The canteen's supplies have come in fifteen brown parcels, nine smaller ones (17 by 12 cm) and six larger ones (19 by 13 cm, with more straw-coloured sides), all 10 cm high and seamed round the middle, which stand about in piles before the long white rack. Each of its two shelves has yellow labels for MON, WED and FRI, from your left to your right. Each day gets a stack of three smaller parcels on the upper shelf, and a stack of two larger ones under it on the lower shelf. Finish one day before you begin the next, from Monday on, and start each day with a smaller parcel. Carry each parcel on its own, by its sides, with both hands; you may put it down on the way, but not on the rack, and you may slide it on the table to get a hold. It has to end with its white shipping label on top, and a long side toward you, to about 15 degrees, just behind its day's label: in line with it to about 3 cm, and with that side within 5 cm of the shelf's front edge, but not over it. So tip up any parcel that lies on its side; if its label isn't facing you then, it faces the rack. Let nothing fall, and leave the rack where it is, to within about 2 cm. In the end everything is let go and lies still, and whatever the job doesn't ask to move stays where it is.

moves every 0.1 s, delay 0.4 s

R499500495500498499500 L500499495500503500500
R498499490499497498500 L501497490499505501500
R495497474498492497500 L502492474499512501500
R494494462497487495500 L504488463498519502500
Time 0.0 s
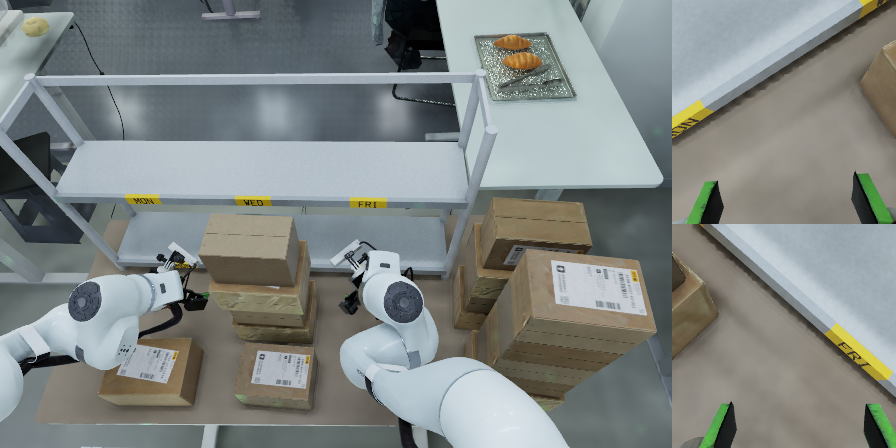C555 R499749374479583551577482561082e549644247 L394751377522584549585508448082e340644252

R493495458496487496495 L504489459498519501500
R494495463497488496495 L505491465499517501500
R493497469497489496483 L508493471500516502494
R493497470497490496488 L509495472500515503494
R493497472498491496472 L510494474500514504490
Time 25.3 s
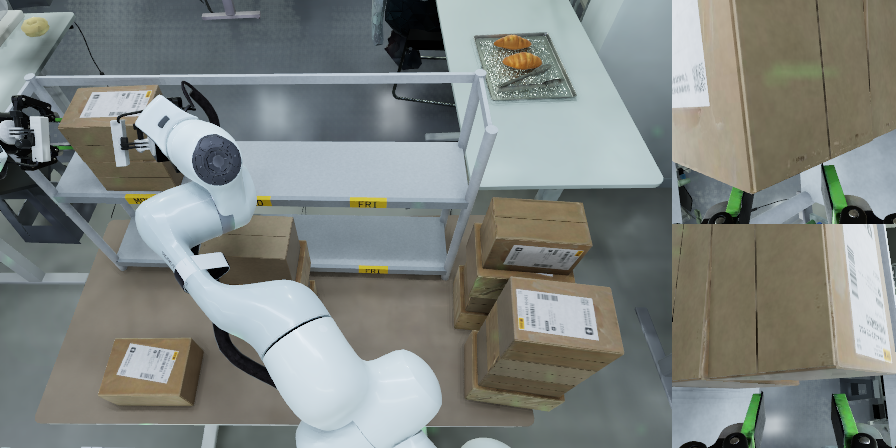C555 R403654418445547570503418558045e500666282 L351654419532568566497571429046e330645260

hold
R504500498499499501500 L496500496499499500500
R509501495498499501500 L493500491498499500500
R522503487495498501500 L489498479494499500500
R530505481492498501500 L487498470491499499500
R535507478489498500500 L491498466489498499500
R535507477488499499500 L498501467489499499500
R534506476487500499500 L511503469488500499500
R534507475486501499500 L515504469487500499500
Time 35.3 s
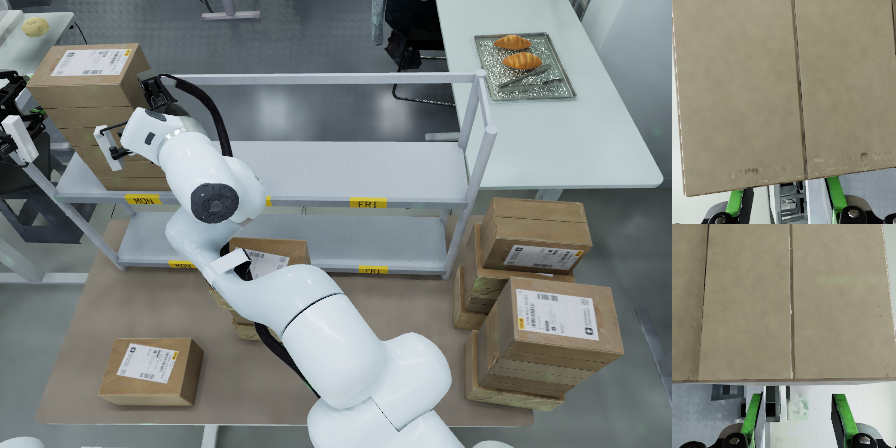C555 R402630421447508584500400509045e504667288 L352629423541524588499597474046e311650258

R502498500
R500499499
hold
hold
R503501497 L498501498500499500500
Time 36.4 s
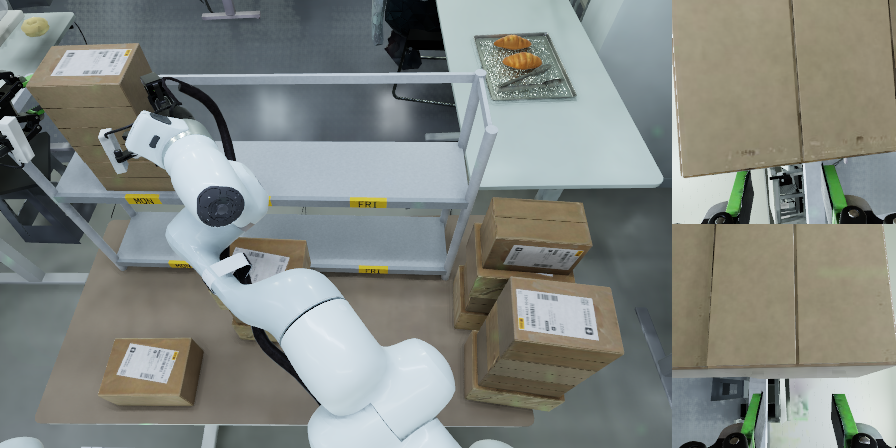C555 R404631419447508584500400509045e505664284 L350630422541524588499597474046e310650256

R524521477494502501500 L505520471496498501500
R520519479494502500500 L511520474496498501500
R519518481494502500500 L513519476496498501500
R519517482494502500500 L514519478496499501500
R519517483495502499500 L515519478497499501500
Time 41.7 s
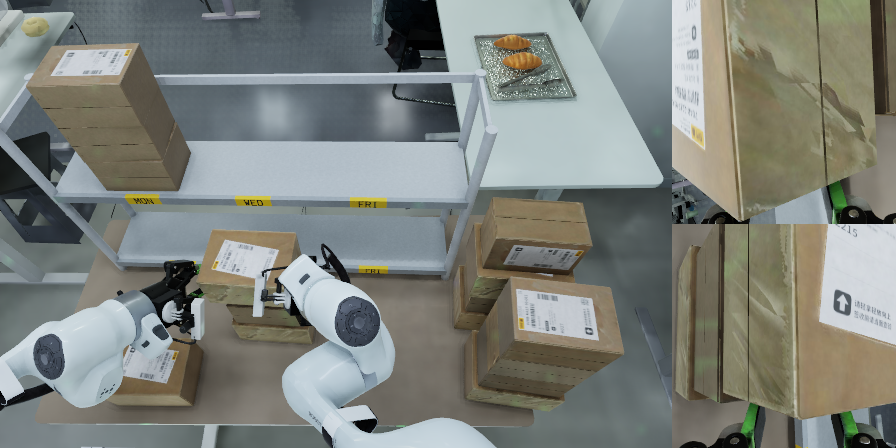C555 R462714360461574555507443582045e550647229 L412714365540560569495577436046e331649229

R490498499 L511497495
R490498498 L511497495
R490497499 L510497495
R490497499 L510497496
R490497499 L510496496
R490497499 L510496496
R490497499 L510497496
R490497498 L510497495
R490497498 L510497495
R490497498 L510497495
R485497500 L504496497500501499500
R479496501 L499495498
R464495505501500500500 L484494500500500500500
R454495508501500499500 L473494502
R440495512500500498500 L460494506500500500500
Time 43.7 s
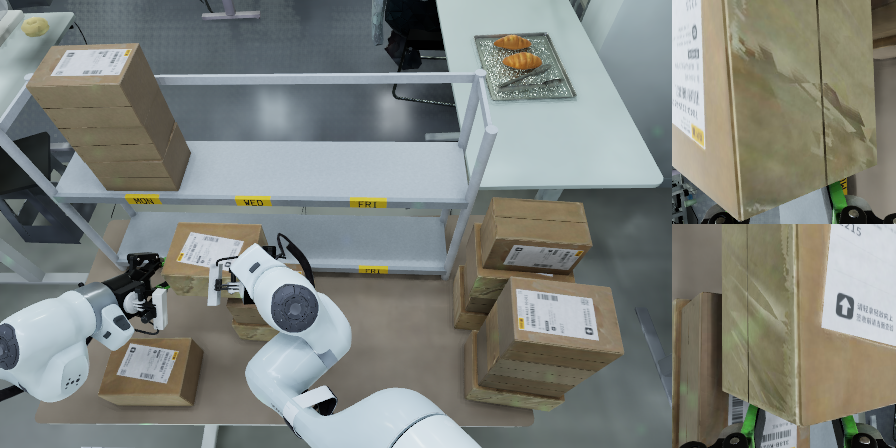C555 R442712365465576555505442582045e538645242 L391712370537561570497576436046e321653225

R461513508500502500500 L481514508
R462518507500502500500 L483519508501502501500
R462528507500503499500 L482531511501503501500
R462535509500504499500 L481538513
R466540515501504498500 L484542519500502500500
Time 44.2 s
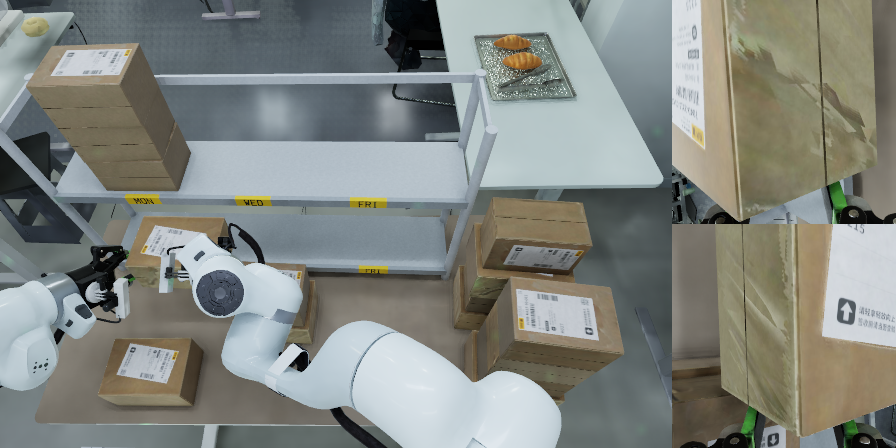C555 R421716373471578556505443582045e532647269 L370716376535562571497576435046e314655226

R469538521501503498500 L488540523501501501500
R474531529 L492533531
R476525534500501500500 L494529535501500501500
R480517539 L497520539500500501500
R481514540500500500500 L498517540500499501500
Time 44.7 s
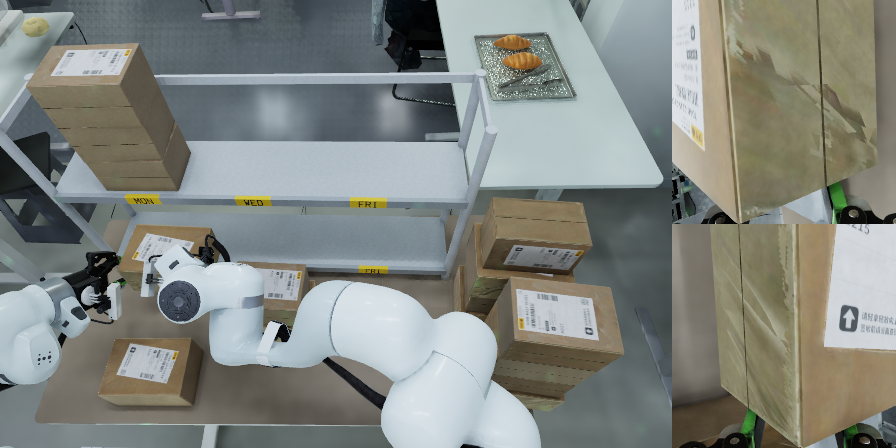C555 R407735379481579558508443582045e524659293 L356734384533562571494576435046e308653241

R483509542500498500500 L500513540500498500500
R485509541 L500512539500498500500
R486507534 L502510533500499501500
R488506528500498501500 L503509528500499501500
R489505519 L505510519
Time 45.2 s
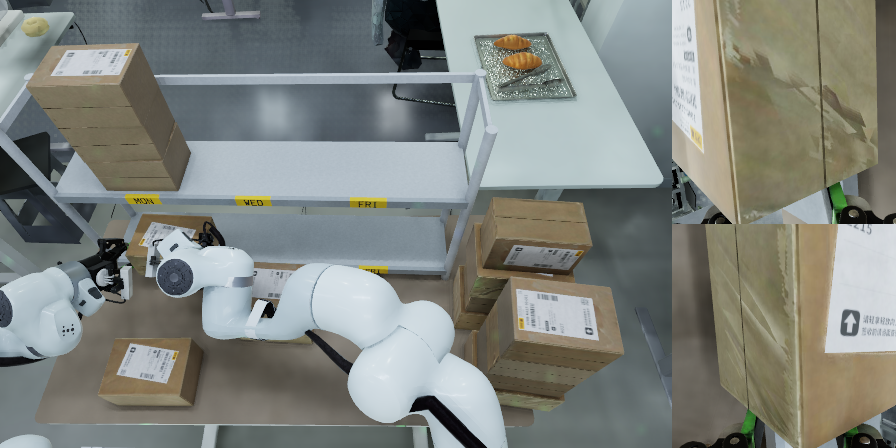C555 R401748398484580558508443582045e514675306 L349747403529563572495576436046e308653268

R490505514 L506509514
R491505507 L507508508
R492504503 L508508504500501499500
R493502500 L509505501
R494501499 L510503500
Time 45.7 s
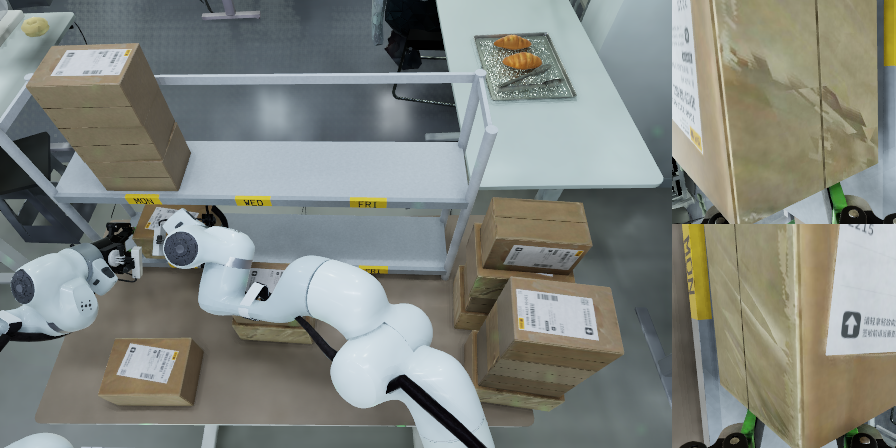C555 R399753415485581557505443582045e508688313 L347752418525563574496577436046e311655283

R497500499 L506501499
R500500499 L502501499
R504500498 L498501499
R507500498 L495502500
R508500499 L494501500
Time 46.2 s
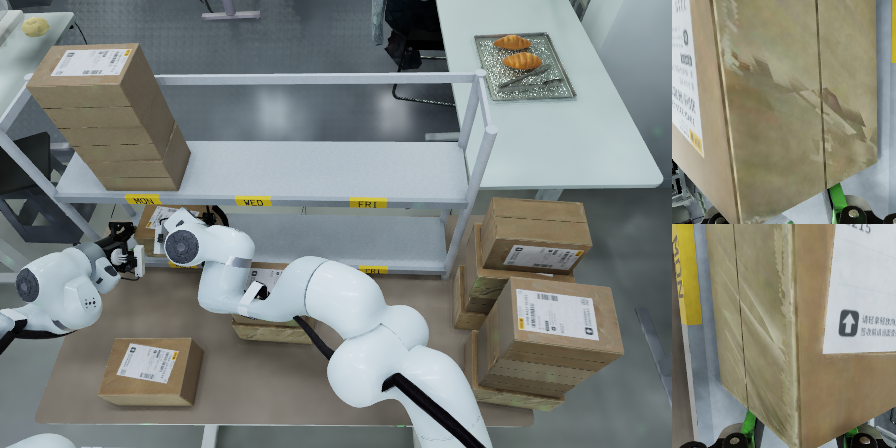C555 R399754416485581557505443582045e507690313 L347753419525563574496577436046e310657286

R507501500 L495502500
R503501500 L498502500
hold
hold
hold
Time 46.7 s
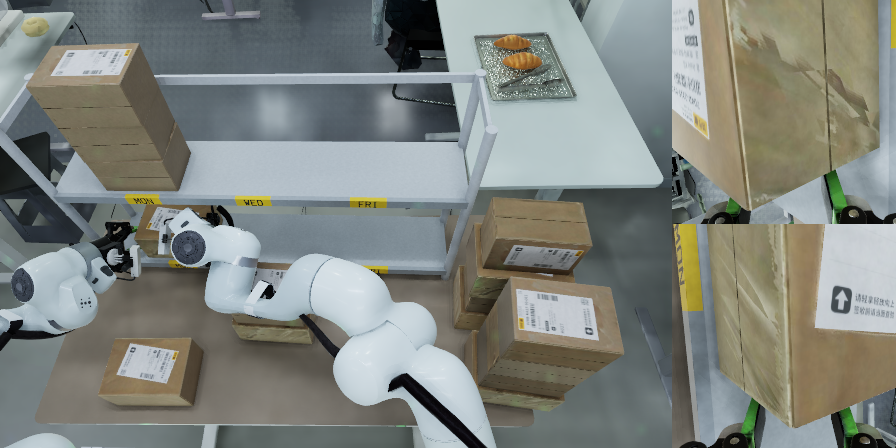C555 R402753415483580557505443582045e510687313 L344753419525563574496577436046e308657285

hold
hold
hold
hold
hold
R503499495500500499500 L497498494500499501500
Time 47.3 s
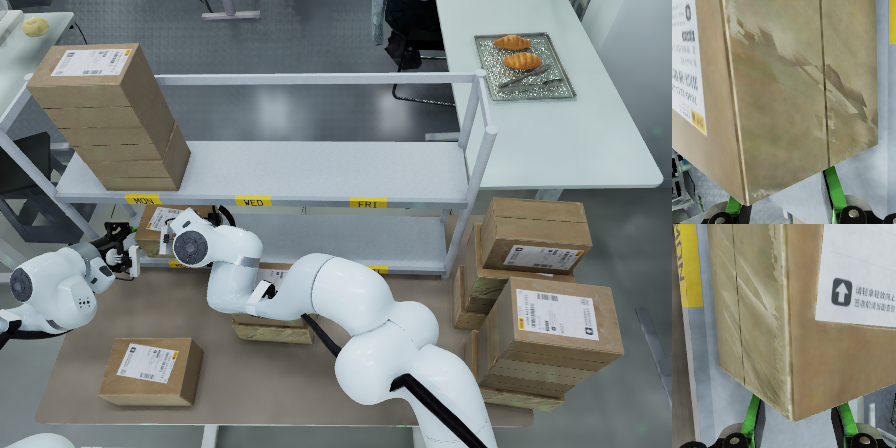C555 R402753415483580557506443582045e510686313 L344754419526563573496577436046e308657284

R505498490500501498500 L495497488
R510495481499503497500 L491495476499498502500
R513494475498504497500 L489493468498497503500
R512494470497504497500 L488493464497497504500
R511494469497504497500 L491494464497498503500
R507494468497504497500 L493495466496499502500
R505494468497503497500 L493496465495499502500
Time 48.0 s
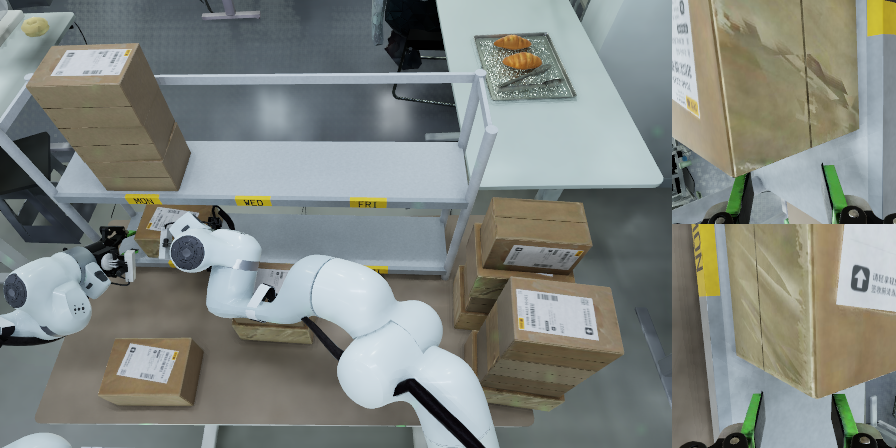C555 R404752409487582556507444583045e512681310 L341752412523564574495576435046e309655277

R502495466496503497500 L497497465493499501500
R501496464496503497500 L499497464493500500500
R499496459497502498500 L499498463491500500500
R499496456497501499500 L499498462489500500500
R502497447 L500499456485500499489
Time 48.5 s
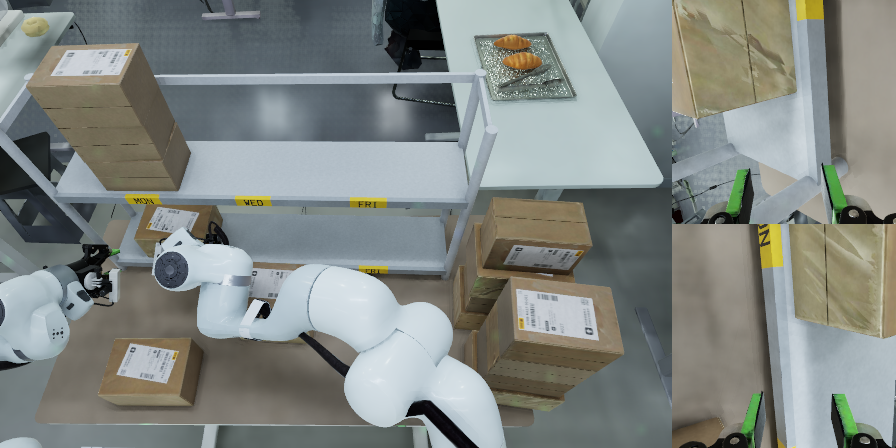C555 R407749392494585552509449585045e514671303 L336749395518570569494571429046e314649258

R503498441499499500500 L501499451483500498489
R504499434501498501500 L499498447481500497479
R505500435501498502500 L500498448480500497488
R505501433502497502500 L502498447478500496476
R503501430503497502500 L503497445478499495485
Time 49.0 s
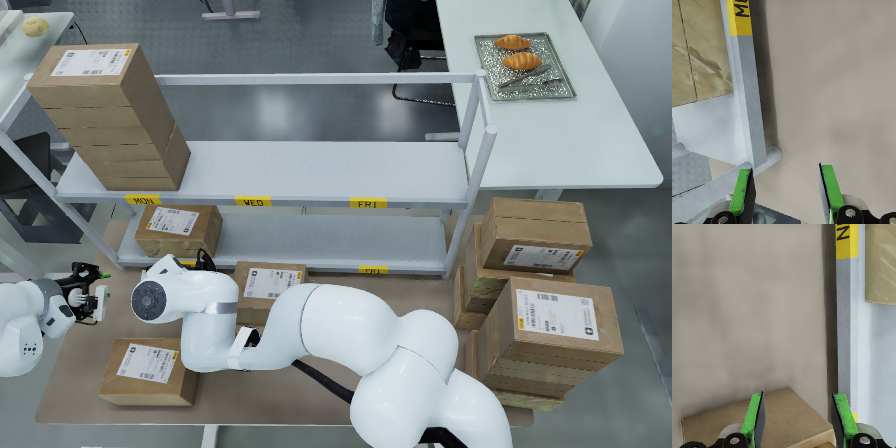C555 R405748370496588548510453588045e515664294 L336748376519582554494556417039e316650238

R503501429506496502500 L503496443478499494479
R503502429508495503500 L503495442479499493487
R503503438510494504500 L503494447481500492494
R503504445511494504500 L502494452484500492500
R502503465508496503500 L501496467489500494500
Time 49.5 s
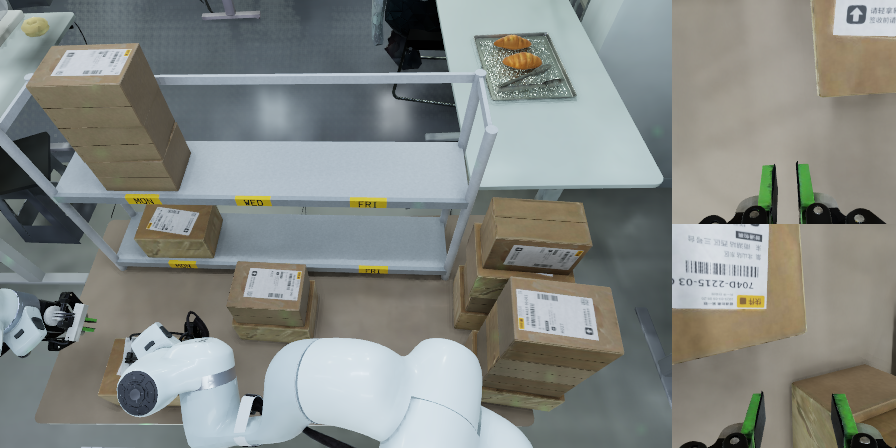C555 R405748333491586551506449586045e520652276 L335747348525595519497521402010e316658218

R501502478506498502500 L501498479494500496500
R499499495503499501500 L502500492497500499499
R499500498 L502501497
hold
hold
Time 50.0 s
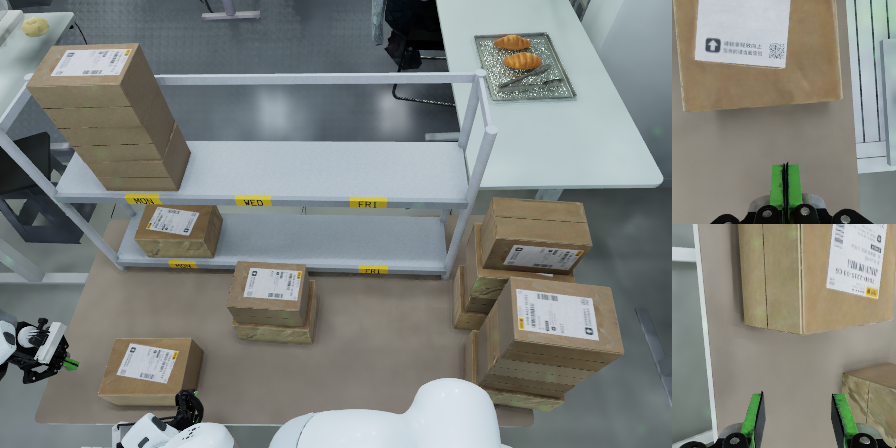C555 R406750305482576563502436577045e523648262 L335744324535593492497492400000e316662211

hold
hold
hold
hold
hold
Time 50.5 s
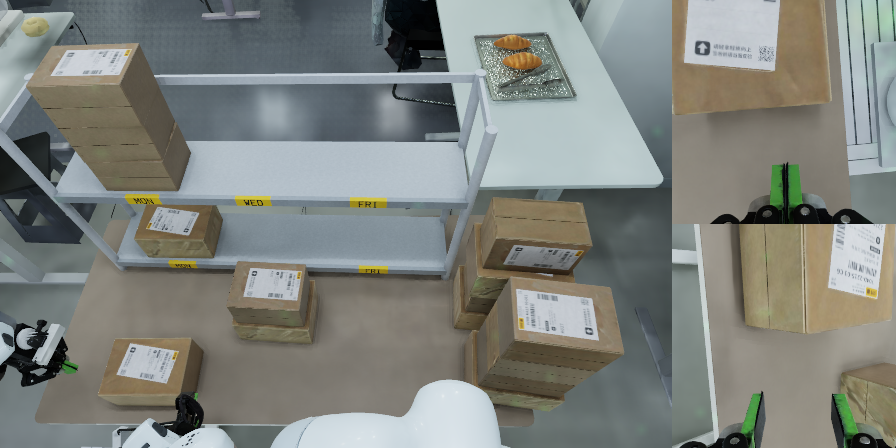C555 R406750304481575563502436577045e523648262 L335744323535593491497491400000e316662210

R499505505 L502507499
R498511510 L503514499
R495525521 L506532498
R492534529 L506544497
R490536531 L508548497
R489532528 L508542498
R489519517 L508526499
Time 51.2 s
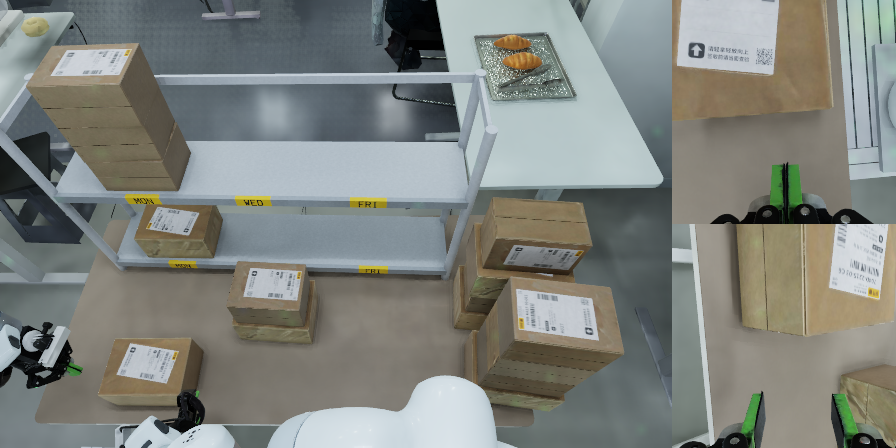C555 R406753307481575564501435576045e522649264 L336748323536593491498491400000e317662211

R489512509 L509516499
R485503503 L513505500
R482502502 L517503500
R482502501 L519500501
R485501501 L516499501
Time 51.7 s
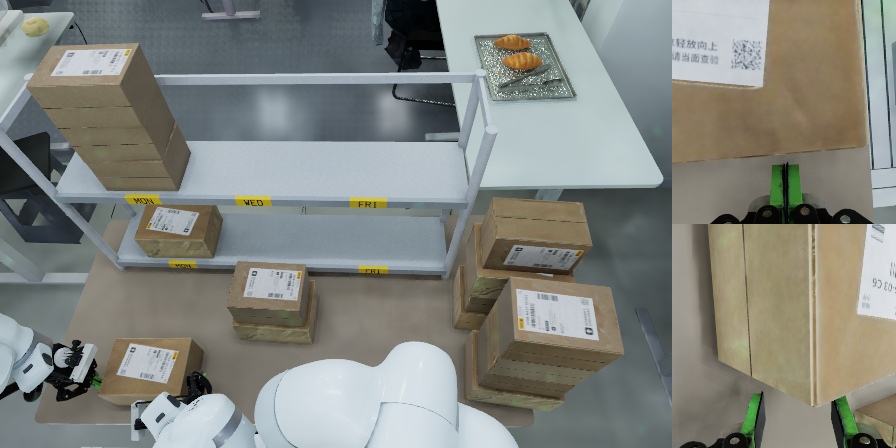C555 R401768320481575563501436577045e513656278 L341768321536593491498491400000e317658216

R486494499 L515494500
R487489499 L514489500
R487475505499498502500 L514476507
R488464511 L513467514
R488458524499500503500 L513461529506502498499
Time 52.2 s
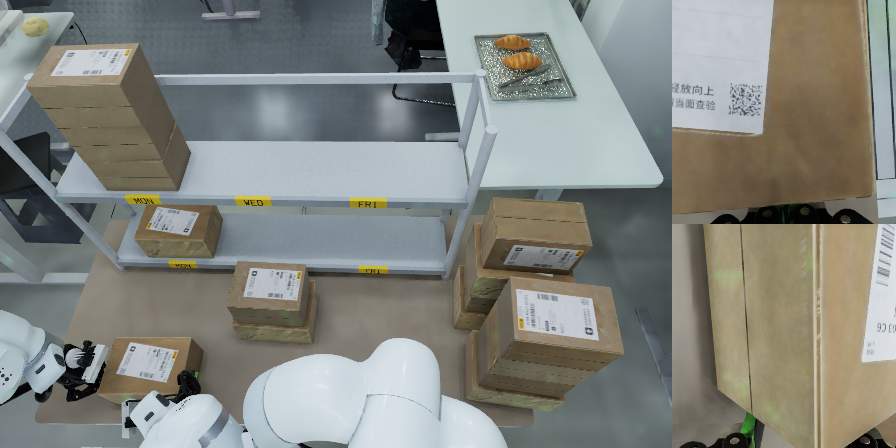C555 R397769321484575564502435576045e510659280 L345769322533594491498491400000e316658217

R487459531499500503500 L513461538512504499499
R486462538499500502500 L513465544519503499499
R486464538 L512466544523503499499
R487467536499500502500 L513471541526503499499
R487469533 L513473537527502498499
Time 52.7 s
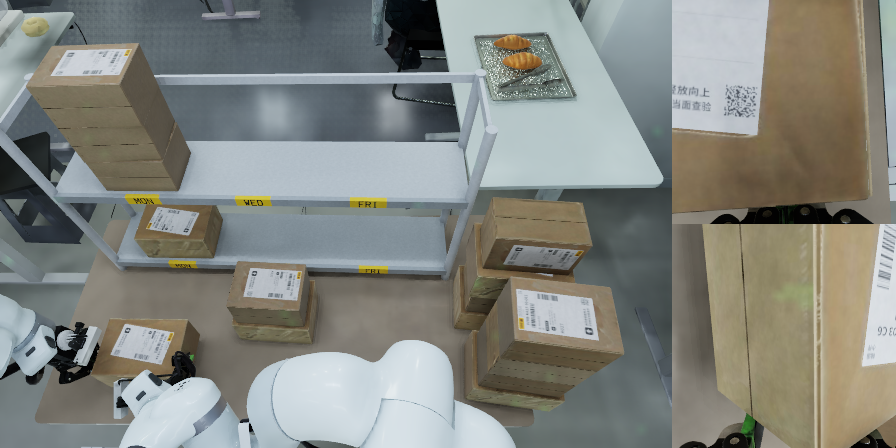C555 R397756330485575565503435576045e513657279 L345755331533595497497499400000e315659217

R487473530 L512477534526502498499
R486475528499499503500 L512479531525502498499
R487478525499499503500 L512482529523502498499
R488479524 L513483527522502498499
R488482522 L512486524520503498499
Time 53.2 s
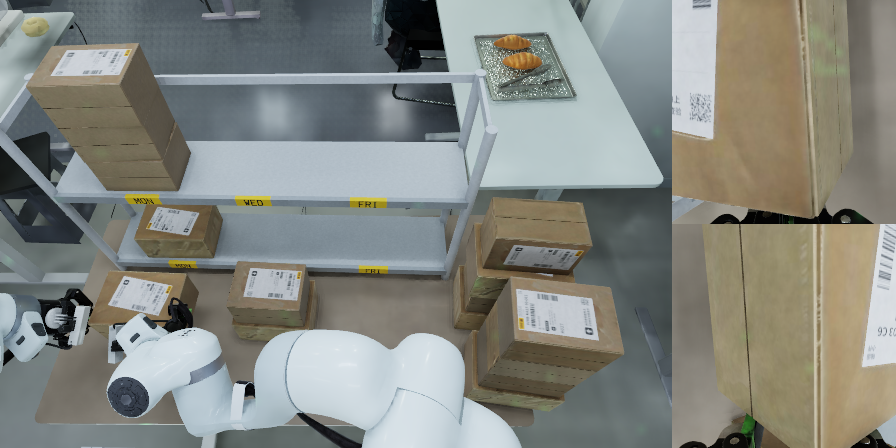C555 R397739351487575565506435576045e515656282 L345738355532586539494543410000e311663213

R487483520500499502500 L512487523518502499499
R487484520 L512488523517502498499
R488484520 L511489523517502499499
R488488519499499502500 L512492521515503498499
R488490517 L512493520512503498499
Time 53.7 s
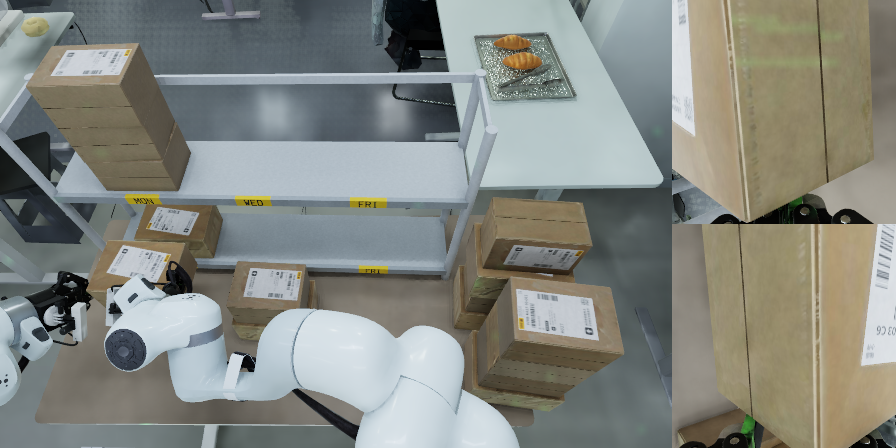C555 R396730366487575565507435576045e515659286 L344728370534563570495576435000e306664216

R488493513 L511495516506503499499
R489494510500499502500 L512497512503503500499
R490496503 L512499504501503500517
R491497499 L513500500500503499517
R491498497 L514501498499503499533
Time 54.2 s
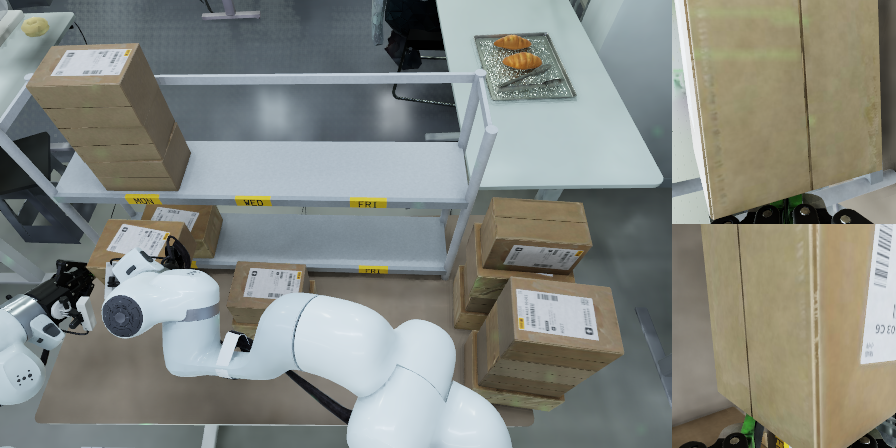C555 R395724377488575565507436576045e513662290 L344723382534542584496590457000e297662230

R491498498 L515500499500503499524
R491498498 L515500499500503499533
R490497497 L516501500500503499524
R490497497500499502483 L516501500500503499515
R491496496500499502483 L515501500500503499507
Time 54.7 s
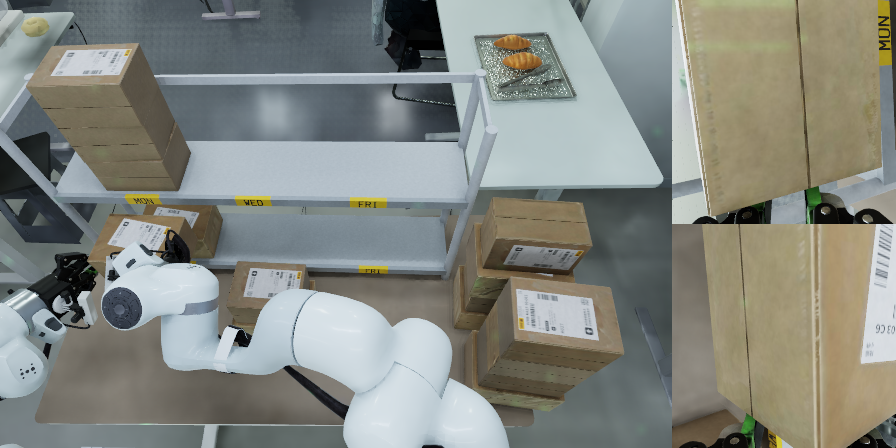C555 R395724379488575565508436576045e512663291 L343723384534541585496591458025e296662235

R491496497500499502470 L515500499500503499500
R491497497500498503479 L514500498e502498504
R491498497500498503473 L515500498500503499500e502497504
R490498496500498503482 L515500498
R491498497500499502486 L515499499
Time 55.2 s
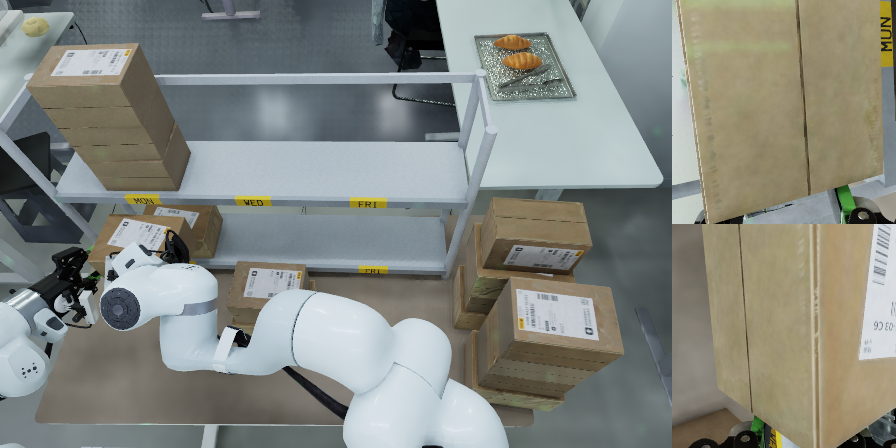C555 R395723379489575565508435576026e512663291 L343723385534541585496591458054e296661236

R491497497500499502491 L515499499
R490498497 L515499498
R490498497 L514499498
R490498497 L513499498
R490498497 L513499498
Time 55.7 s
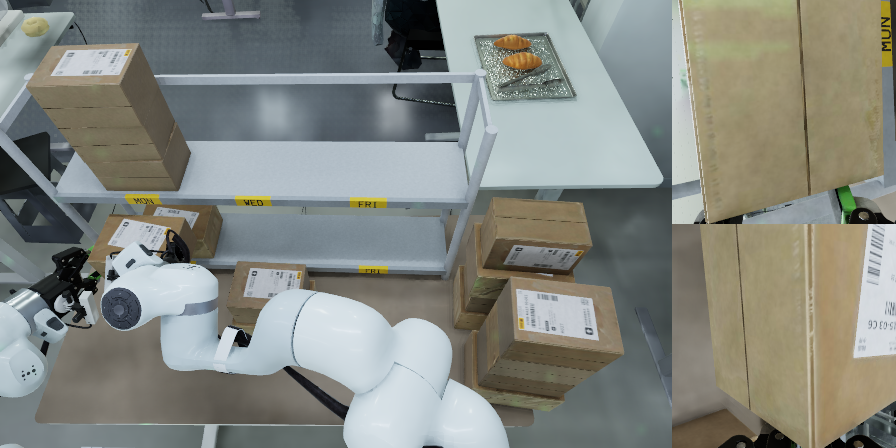C555 R395723379489575565508435576000e512663291 L344723385534541585496591458054e297660236

R490498497 L514499498
R491498497 L514499498
R491498497 L514499498
R491499497 L514499498
R491498497 L514499498
R491498497 L514499498
R491498497 L514499498
R490498503501498502500 L513498504
R490498508503498502500 L513498509
R490498515510498501500 L513499516500502500500
R491499517515498501500 L513500519
R492501521520497502500 L514501523501500500500
R494501526522496502500 L515502526
R496501529520495502500 L517502530501500500500
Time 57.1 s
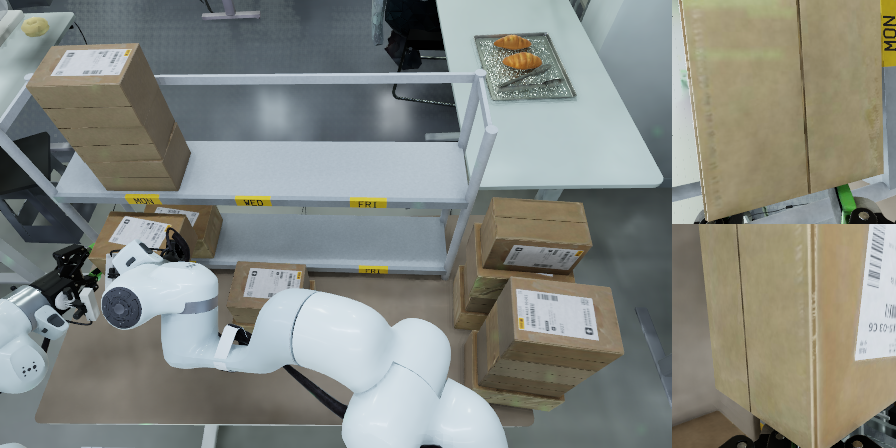C555 R395723382489572568507432573000e511664291 L344723387534541585496591458054e297660240

R495500529516495502500 L515502532501500499500
R495501534510494502500 L515502536501498500500
R496504539505494502500 L515505539500498500500e519495547
R496504535501495502500 L515505535
R494504526500495502500 L514505528500500499500
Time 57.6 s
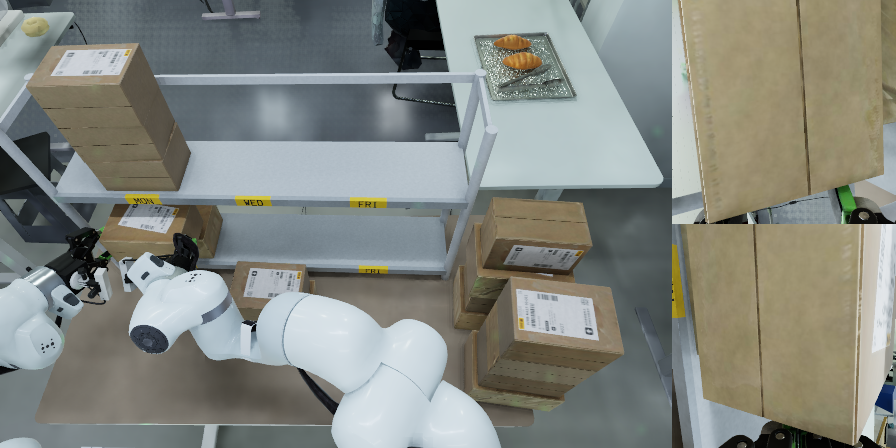C555 R397724396487546588504412546000e509666292 L345724401531540586496591459054e301655256

R492505512500496501500 L510508516
R493506509500497501500 L511507512501500500500
R493505504 L512506507
R492505501 L511506504
R492503497 L511504501
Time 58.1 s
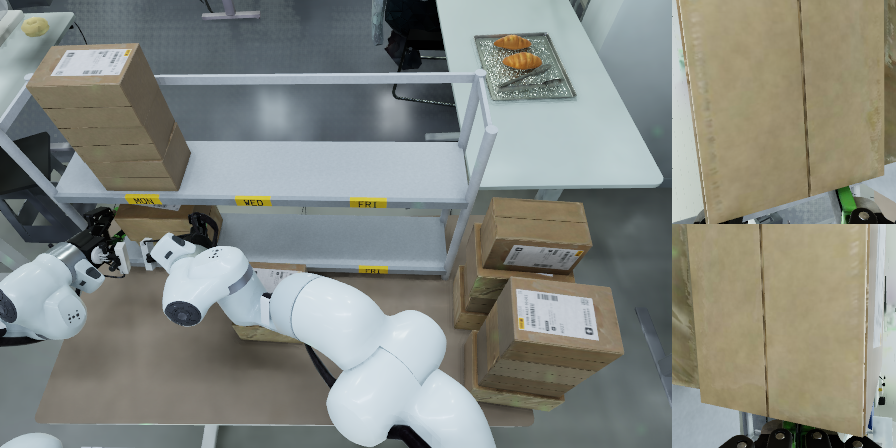C555 R399727414481540590503409541000e508671299 L348727417526540588498591459054e308654274

R492502497 L512502500
R497501497 L508501500
R501501497 L504501500
R505501497 L500501500
R508501497 L496501500
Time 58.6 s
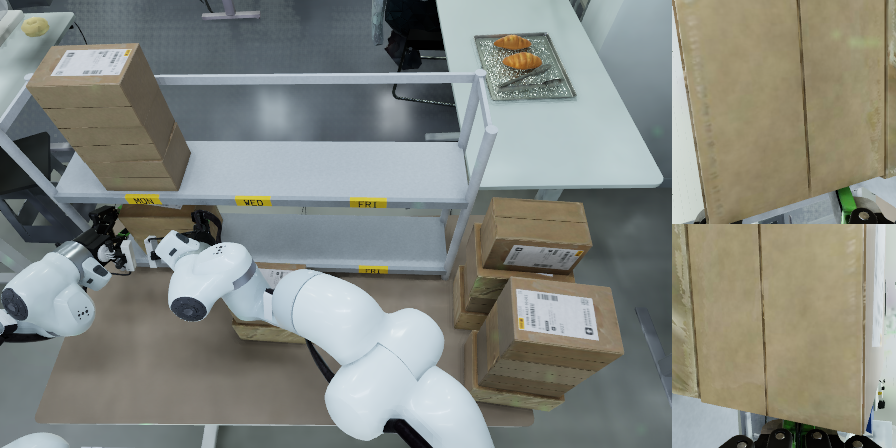C555 R399729416480539590502409541000e508673301 L348729419525540588498592460054e309655279

R509500498 L494501500
R508500499 L495501501
R504500499
hold
hold
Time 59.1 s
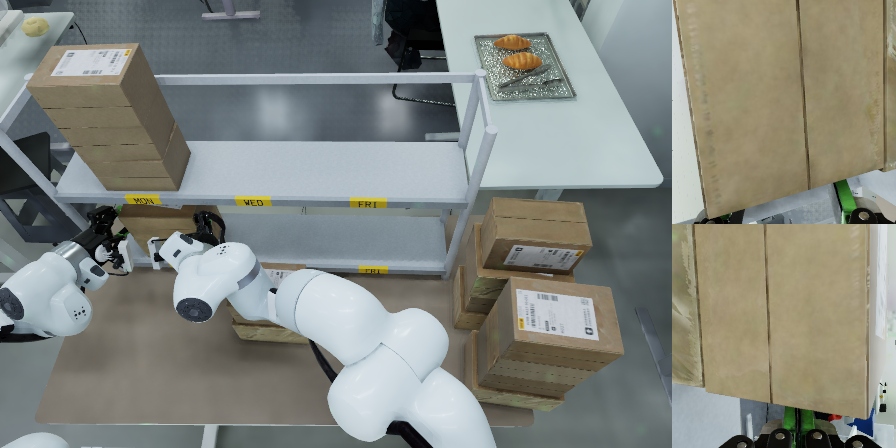C555 R401729416479540589502409541000e509672300 L346729419526539588498592460054e306656279

hold
hold
hold
hold
hold
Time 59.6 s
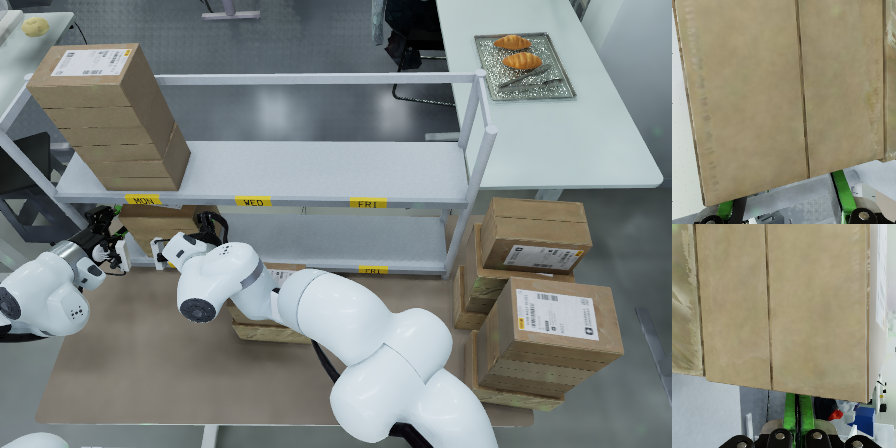C555 R402729415479539589502409541000e510670299 L345730420526540588498591460054e305656278

R503499497499500500500 L498499496
R506499493497501500500 L495498493498500500500
R513497484492502500500 L491497483496501500500
R517496477489503500500 L488496476495501500500
R523493470486504500500 L490495468494502499500
R527493467484504499500 L495496465493502499500
R528491467483503499500 L504495467493502499500
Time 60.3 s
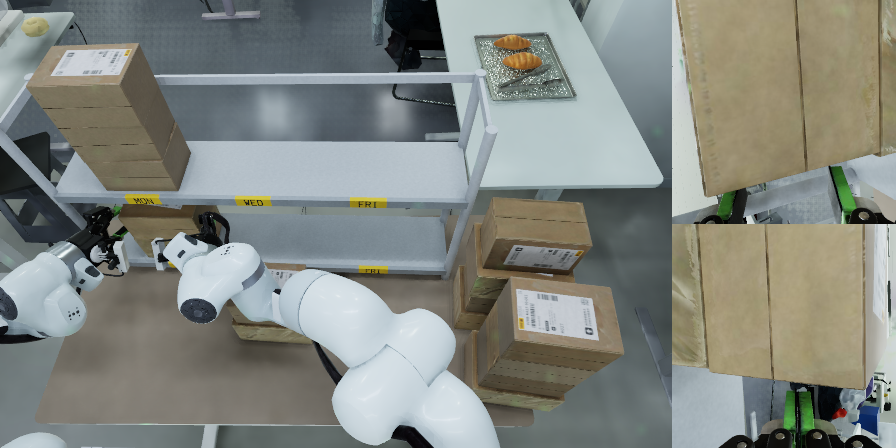C555 R405729412480544588504411545000e513667297 L344729417527542587497590457054e304656273

R527489469484502500500 L511496469494502500500
R530490469485501500500 L525497470494502500500
R532490468485500500500 L530497470494502499500
R540490464488498501514 L542498468493502499500
R546491462490496502510 L550497467492503498500
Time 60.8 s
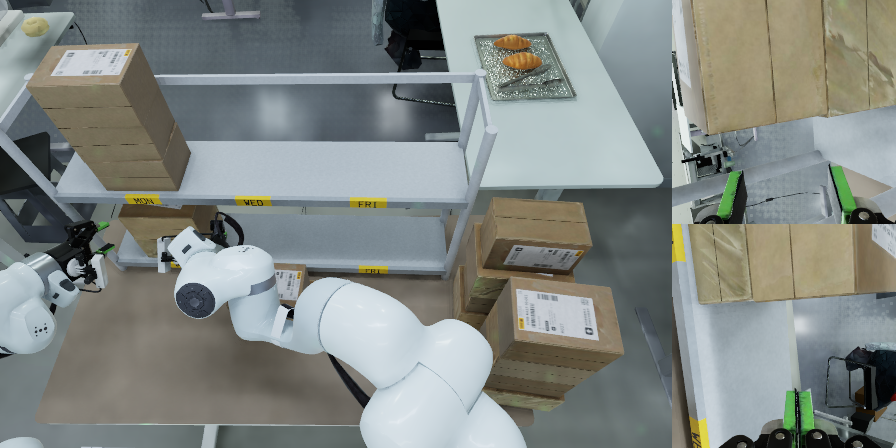C555 R416724398484563576508424565000e522656287 L341727403530550581497586448054e301655255

R553495459493495503523 L558498465491502499495
R554494458495495503515 L560497466491502499495
R552497458498496503526 L561499466492502499494
R550498459499496504518 L560499466492502499500
R548505461502497503519 L558500463494501499500
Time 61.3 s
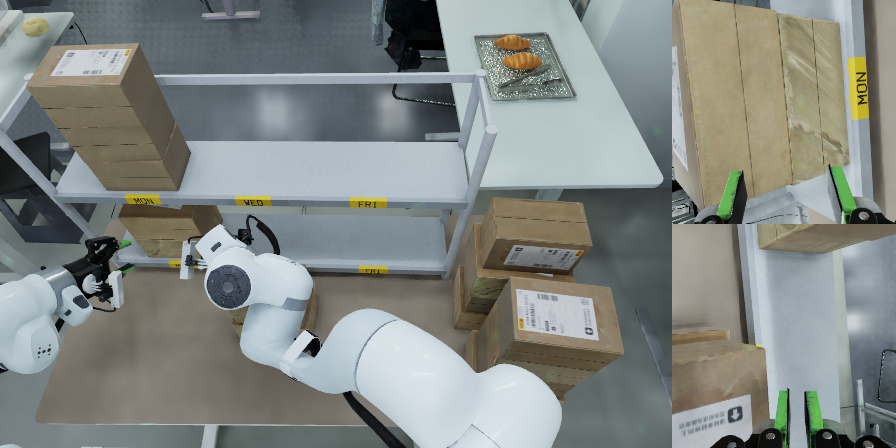C555 R436719380481577561509440579011e534646266 L363725386535559573495579439054e309652241

R547510462503497503510 L557501462495501499500
R540516466505497502507 L549504464
R534517472505497502500 L541505467500501499500
R522513483504499501500 L526504477
R513509490 L515504484501500498500
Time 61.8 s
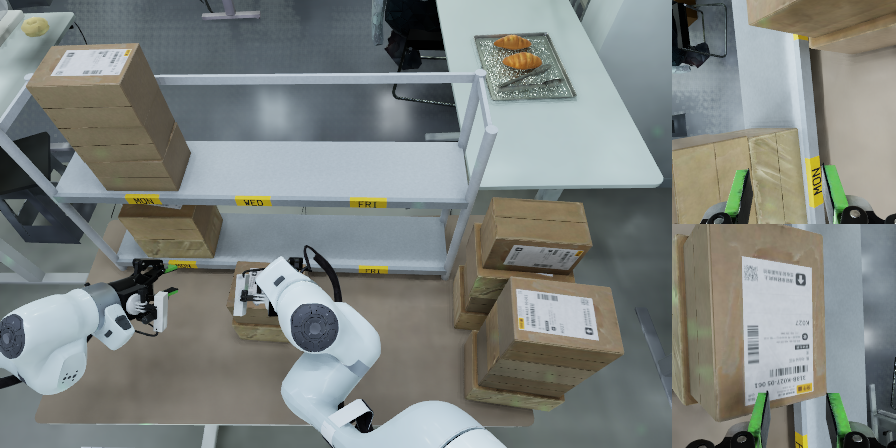C555 R462718359473576559508441580041e549646233 L395723367540567563493571430047e316651232

R504503497 L504503495
L501503498
L499503499
L499502500
L499502500
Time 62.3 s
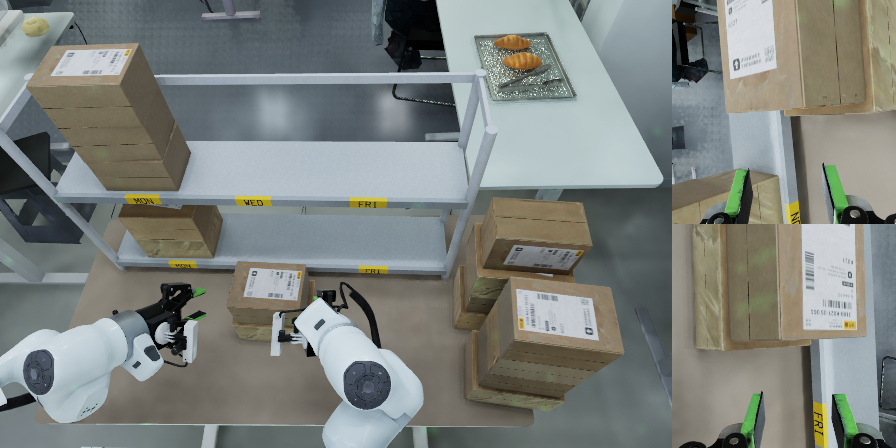C555 R475724348470572563507436576045e559652217 L411724354542566562493571430047e320652226

L500502500
hold
hold
hold
hold
